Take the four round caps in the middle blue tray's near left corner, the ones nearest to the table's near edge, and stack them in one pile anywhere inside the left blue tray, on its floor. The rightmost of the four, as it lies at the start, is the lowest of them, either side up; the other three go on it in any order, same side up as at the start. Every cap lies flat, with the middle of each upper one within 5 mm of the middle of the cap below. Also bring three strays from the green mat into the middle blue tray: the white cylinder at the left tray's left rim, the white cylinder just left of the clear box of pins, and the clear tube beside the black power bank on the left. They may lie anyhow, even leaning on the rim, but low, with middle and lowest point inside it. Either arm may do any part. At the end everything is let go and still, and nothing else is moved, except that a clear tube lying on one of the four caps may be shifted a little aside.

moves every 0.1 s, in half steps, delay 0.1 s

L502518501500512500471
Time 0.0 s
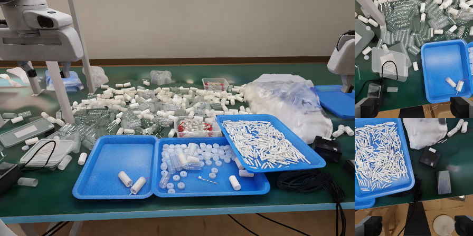C531 R613546362500600497600500492078e606458249 L418544380501600500600499491078e406459264

L502534501500524500471
L503558502499538502485
L505578503499548502507
L505592503496552502500
L502596504496554502500
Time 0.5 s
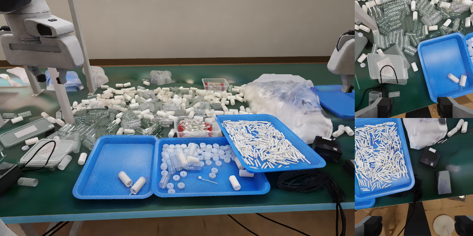C531 R613546362500600497600500492078e606458249 L419549380501600501596499474049e405458267

L501596505496554502500
L501594505498556503500
L501592505498556503500
L502592504498556503500
L501592503497556505500
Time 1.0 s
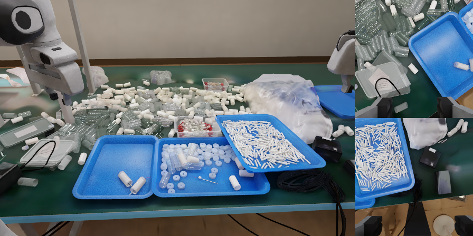C531 R613546362500600497600500492078e606458249 L420564380501600500582499443049e404455278

L501592503497556505500
L501592503498556503500
L501592503498556503500
L501594503498556503500
L502594501497556505500
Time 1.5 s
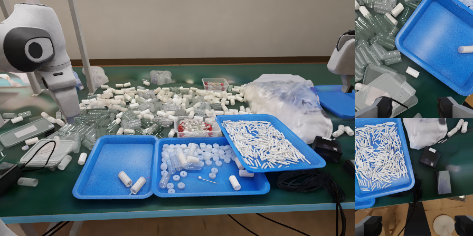C531 R613546362500600497600500492078e606458249 L421578381499600500558500419049e405452292

L502594501497556505500
L500594500497556505500
L499594502498554503500
L497588501498552503500
L497570501498540503500
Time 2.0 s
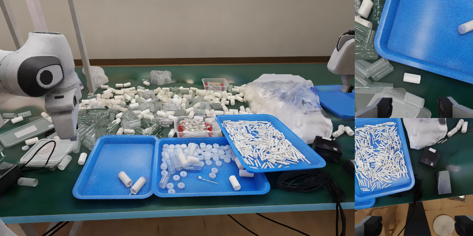C531 R613546362500600497600500492078e606458249 L423592381498600500528500404049e409453309

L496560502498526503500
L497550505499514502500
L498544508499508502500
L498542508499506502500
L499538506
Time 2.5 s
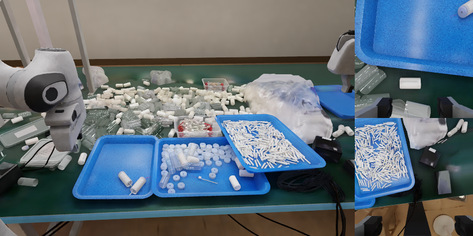C531 R613546362500600497600500492078e606458249 L422601381497600499515500401049e413455321

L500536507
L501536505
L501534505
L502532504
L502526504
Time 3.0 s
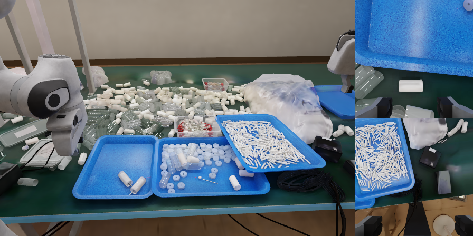C531 R613546362500600497600500492078e606458249 L422605381496600499514500401049e415457326

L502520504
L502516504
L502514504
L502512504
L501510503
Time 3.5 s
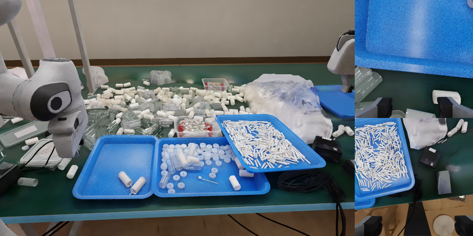C531 R613546362500600497600500492078e606458249 L422607381496600499513500401049e416458329

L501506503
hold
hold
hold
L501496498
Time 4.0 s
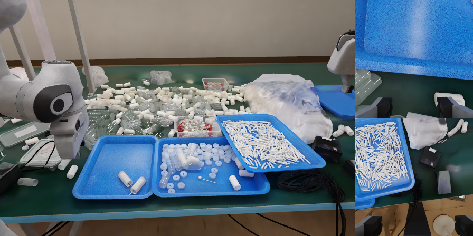C531 R613546362500600497600500492078e606458249 L422608382496600499513499401049e417459331

L499496497
L499496497
L499496497
L499496497
L499496497
L499496497
L496496479500504500500
L491498460500506500500
L491498460500506500500
L489496452501508498500
L488492454501508498500
L487488455501508498500
L487486458501508498500
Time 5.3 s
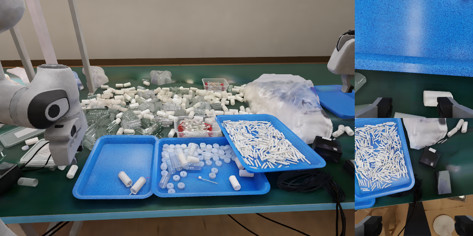C531 R613546362500600497600500492078e606458249 L422610376496600498510498401049e416459330

L488486465501506498500
L488486472
L488486477
L488488477503506499500
L487488474503506499500
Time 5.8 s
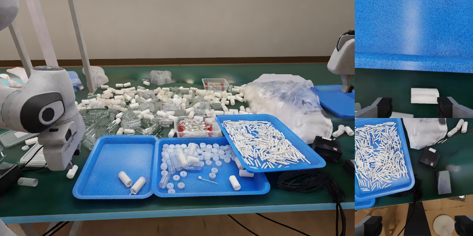C531 R613546362500600497600500492078e606458249 L421609372497600497508498400049e416458328

L488490472502506501500
L491490476
L497488482
L503488488
L504488489
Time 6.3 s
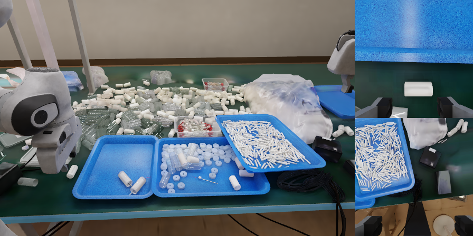C531 R613546362500600497600500492078e606458249 L419609369496600497506498400049e415458328

L503490490
L502490489
L503490490
L502492492
L503494495
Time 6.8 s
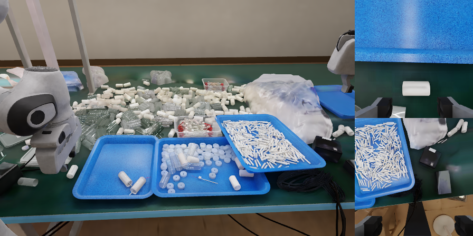C531 R613546362500600497600500492078e606458249 L419608368496600498506498400049e414457326

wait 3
L499504502
L499504502
L499504502
L499504502
L499504502
L499504502
L499504502
L501516503
L502528504
L502540504
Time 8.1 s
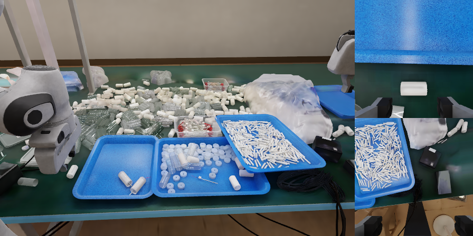C531 R613546362500600497600500492078e606458249 L419607368497600499506499400049e414456324

L501546505
L499548506
L497546510
L496540511
L497536512
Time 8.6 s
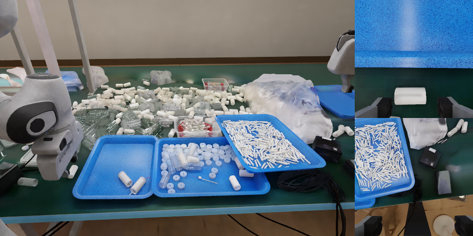C531 R613546362500600497600500492078e606458249 L420613366496600498504498400049e417460332

L497532512
L498530511
L498530511
L499524509
L499520509
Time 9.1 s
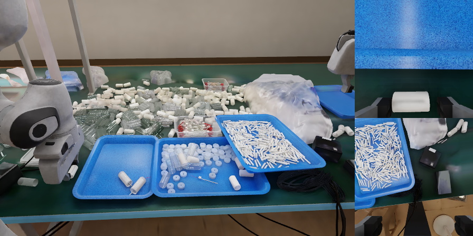C531 R613546362500600497600500492078e606458249 L420616367496600498504498400049e419463337

L499516509
L500512512
L500512512
L499512509
L498512508
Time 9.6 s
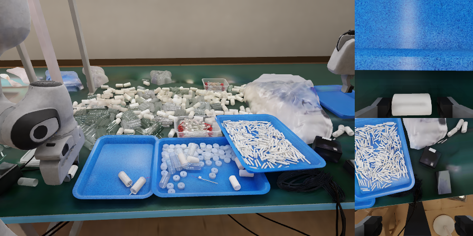C531 R613546362500600497600500492078e606458249 L420617367496600498504498400049e419464339

L497510505
L498506503
hold
hold
L500496500
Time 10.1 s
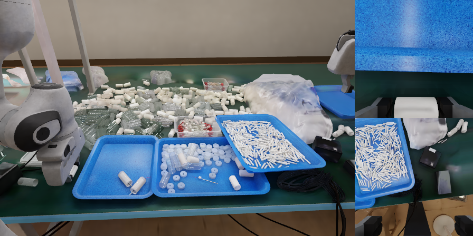C531 R613546362500600497600500492078e606458249 L420619368497600498506498400049e419465342

L498496499
L498496499
L501496498
L501496498
L501496498
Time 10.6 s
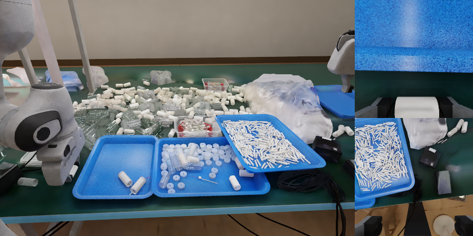C531 R613546362500600497600500492078e606458249 L419619368496600498506498400049e419465342

L501496498
L501496498
L501496498500500500495
L501496498500500500495
L501496498500500500495
L501496498500500500495
L501496498500500500495
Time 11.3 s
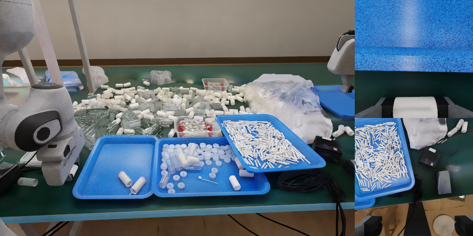C531 R613546362500600497600500492078e606458249 L419619368496600498505498400039e419465342

L501496498500500500495
L501496498500500500495
L501496498500500500495
L501496498500500500495
L499496497500500500495
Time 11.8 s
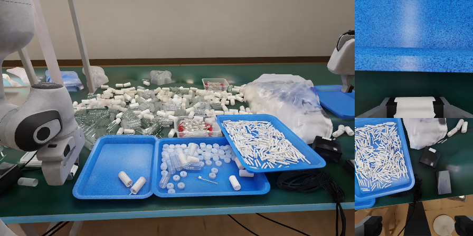C531 R613546362500600497600500492078e606458249 L419619368497600498505499400033e419465341

L499498497500500500495
L498480496500500500509
L499464497
L507432495500492500500
L516406496500484500500
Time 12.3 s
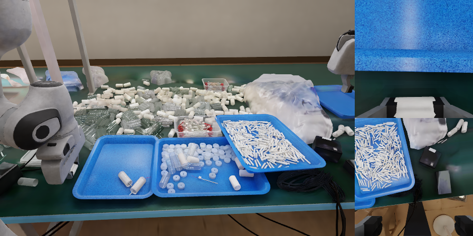C531 R613546362500600497600500492078e606458249 L420617368497600499506499400033e418463338

L544414491500476500500
L573432487501468498500
L592454482502466497500
L597482480501464498500
L596500482500464500500
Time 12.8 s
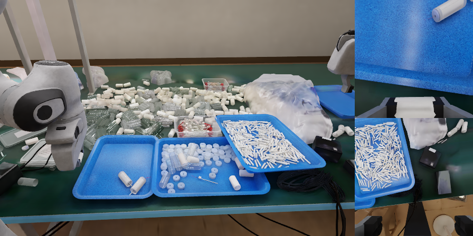C531 R613546362500600497600500492078e606458249 L430604367498600499520499402033e415455319

L597510485499462502500
L569512494497472501500
L572514500499472502500
L576516505498470503500
L592520505498464503500
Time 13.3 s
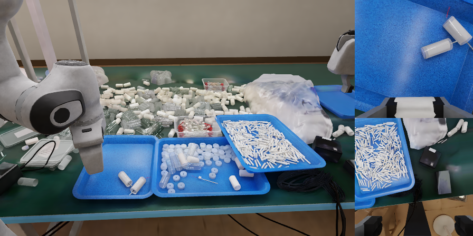C531 R613546362500600497600500492078e606458249 L445603362500600499538500407033e419454316

L575522506496474502500
L580528505496474502500
L584532503495470504500
L596532502495464504500
L580530505495472504500
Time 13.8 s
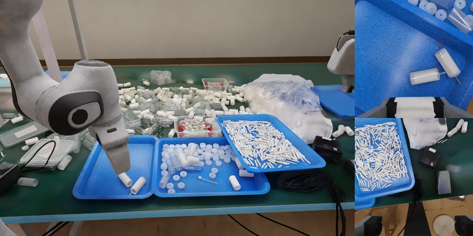C531 R613546362500600497600500492078e606458249 L458602360501600500553499415033e424455316

L586532504496472502500
L589532503496470502500
L599532500498466503500
L580532502497474505500
L585534501497472505500
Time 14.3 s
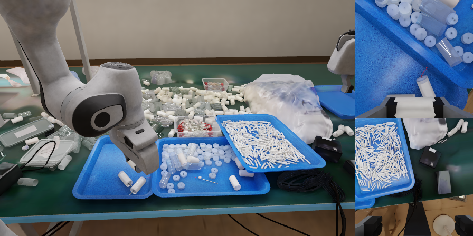C531 R613546362500600497600500492078e606458249 L473603358502600500567499426033e430457317

L586534504497470505500
L596534505498464503500
L577534507498472503500
L581534508498472503500
L584536507498470503500
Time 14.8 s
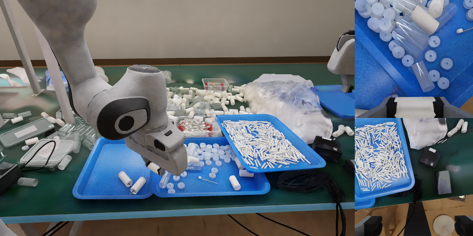C531 R613546362500600497600500492078e606458249 L487604356502600500578498438033e437460318

L595536507498464503500
L577534507498472503500
L581536508499472506500
L586538508499468506500
L597538508500464504500
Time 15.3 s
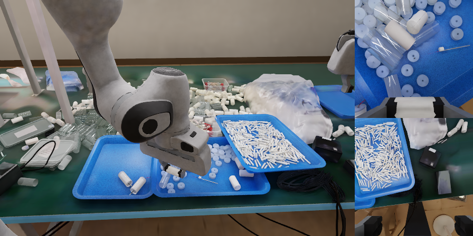C531 R613546362500600497600500492078e606458249 L501605354503600499587497451033e444463317

L604542505500464504500
L598546506500466504500
L586548508500470504500
L562546513500476504500
L548550516500482504500
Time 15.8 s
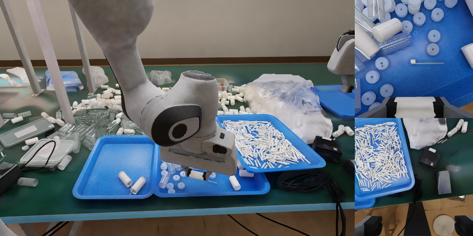C531 R613546362500600497600500492078e606458249 L517606351504600499595496468033e452467316

L538552518501486505500
L534552517501488505500
L531552514501488505500
L529548514500490504500
L523548516500492504500
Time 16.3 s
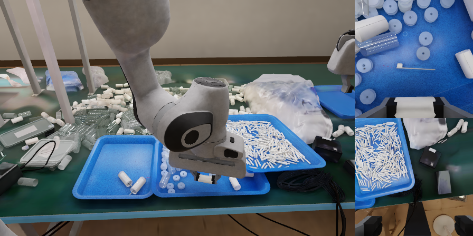C531 R613546362500600497600500492078e606458249 L521609351503600499596497473034e457470317

L518548517500494504500
L514550515500494504500
L513550514501494503500
L511544513501494503500
L511540513
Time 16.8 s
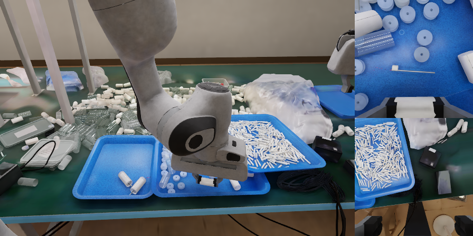C531 R613546362500600497600500492078e606458249 L523613351503600499597497475034e460473317

L514534513
L514532513
L514532513
L514532513
L511532513
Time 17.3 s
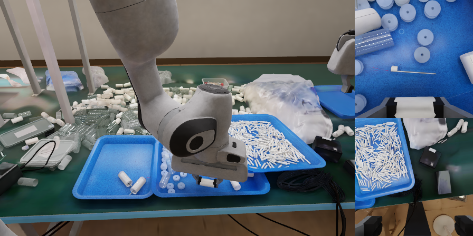C531 R613546362500600497600500492078e606458249 L523614351502600499597498475034e461474318

L506526510
L502518508
L500508504
L498496503
L496490502
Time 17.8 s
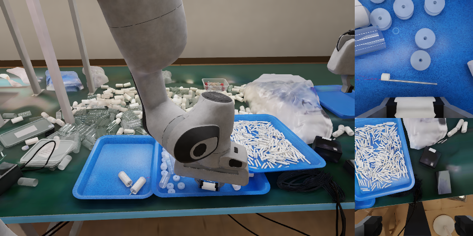C531 R613546362500600497600500492078e606458249 L525619353501600499597498477034e464477319

L496490502
L496490500
L496492500
L497492498
L497492498
L495492497
L495494497
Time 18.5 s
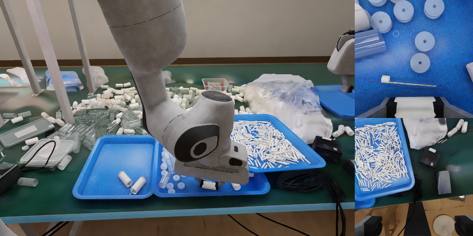C531 R613546362500600497600500492078e606458249 L525618353502600500597498478034e464477319

L493496496
L493498496
L491498495
L493500496
L497500498
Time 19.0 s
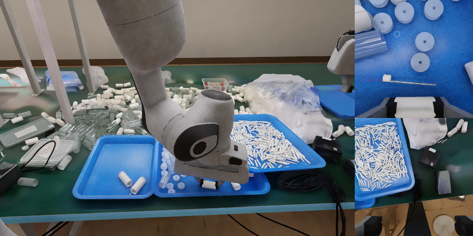C531 R613546362500600497600500492078e606458249 L525618353502600500597498478034e464477319

hold
hold
hold
L500498500500500500515
L500496500500500500515
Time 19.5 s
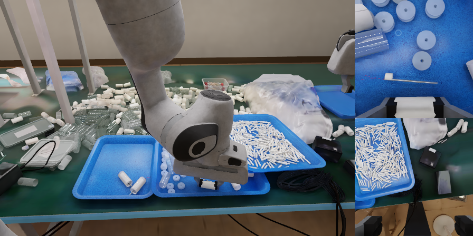C531 R613546362500600497600500492078e606458249 L524618353502600500597498477036e463476319

L500478500500500500510
L500458500
L496448500499512502500
L488442500501522503500
L483452502501536503500
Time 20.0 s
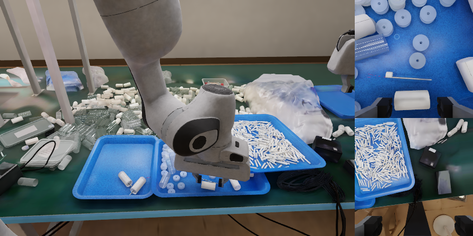C531 R613546362500600497600500492078e606458249 L525614353502600500597498475049e461474318

L477466503501546503500
L474480501499552502500
L475490499498554503500
L476496498498554503500
L477496496498554503500
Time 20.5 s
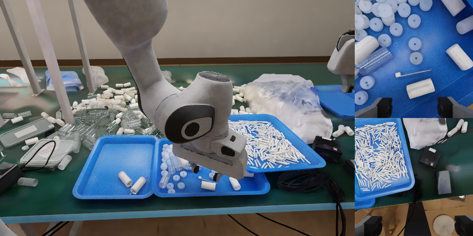C531 R613546362500600497600500492078e606458249 L521607353500600500585500447049e455469318

L479498497499556502500
L479498497499556502500
L478498499499556502500
L478500499499556502500
L478500499499556502500
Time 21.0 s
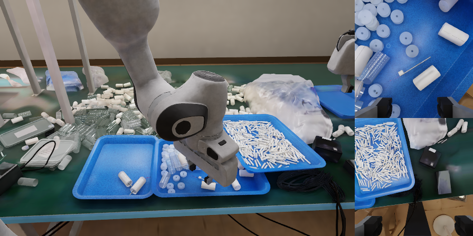C531 R613546362500600497600500492078e606458249 L518607353499600500563501423049e452468320

L478502499497556501500
L479504497497554501500
L479504500497554501500
L479504500500554500500
L479504500500556500500
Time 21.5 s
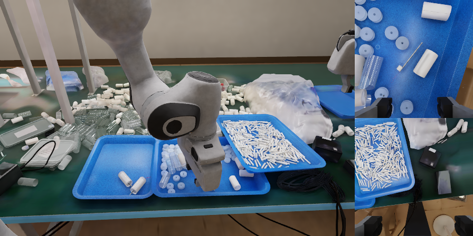C531 R613546362500600497600500492078e606458249 L513608354497600499529500404049e450467323

L480504498500556500500
L482506499498556499500
L489504498499538497500
L491504499499536497500
L490504501499540497500
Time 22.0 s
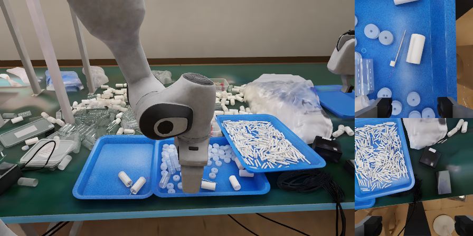C531 R613546362500600497600500492078e606458249 L509608354495600500496500400049e448467324

L493504500499534497500
L490504501500538496500
L488504500500540496500
L491504499500534496500
L496502500499520497500
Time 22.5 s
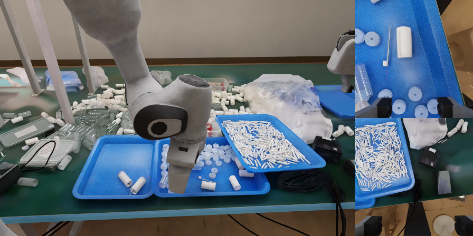C531 R613546362500600497600500492078e606458249 L506609354494600501473500404049e447467325

L501500498499510497500
L504500500500506496500
L504500500
L504500500
hold
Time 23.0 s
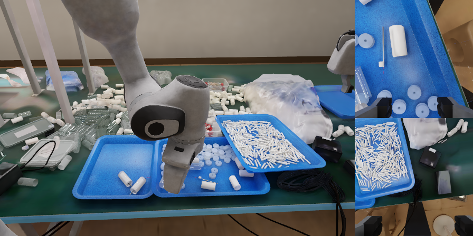C531 R613546362500600497600500492078e606458249 L506609354495600501466500406049e446467326

hold
hold
hold
hold
hold
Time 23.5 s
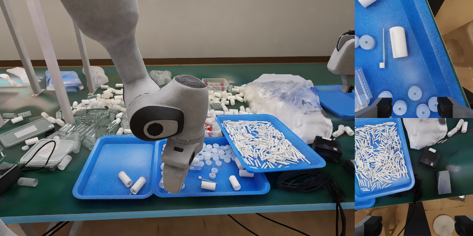C531 R613546362500600497600500492078e606458249 L506609354496600502465500406049e446467326

L500510500500500500483
L498520499500500500483
L498528499500500500495
L500536500499500502508
L501540503
L501542505
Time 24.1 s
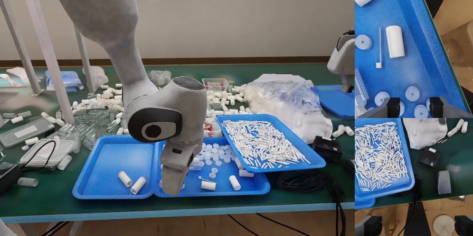C531 R613546362500600497600500492078e606458249 L505610353497600501465500406032e447467326

L503544506
L507542508
L507540508
L508538509
L511532509
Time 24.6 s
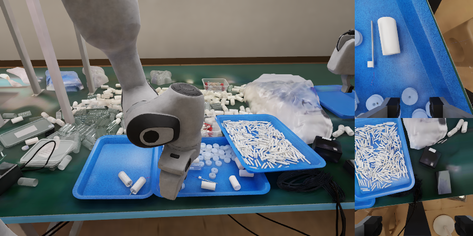C531 R613546362500600497600500492078e606458249 L504614352497600501464499407032e448469328

L513528510
L514524508
L516524509
L514522508
L511518504
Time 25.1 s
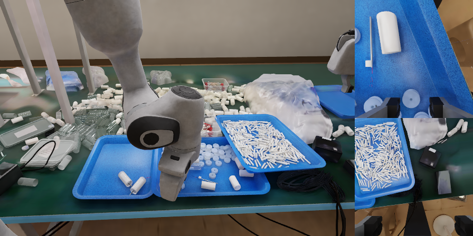C531 R613546362500600497600500492078e606458249 L504616353496600501465500406032e450470329

L508510502
L503502502
L499496502
L497492501
L496492500
